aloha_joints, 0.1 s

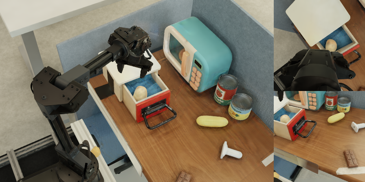R joints 28 -5 19 16 70 -31, 232 158 170, -7 23 -97, 80 -57 -19, 48. Camera -56 -434 893, 29 56 -78, 89 -46 0
[0.483, -0.083, 0.334, 0.277, 1.230, -0.535, 1.00]

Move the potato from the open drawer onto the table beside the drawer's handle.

[0.465, 0.015, 0.298, 0.277, 1.246, -0.630, 1.00]
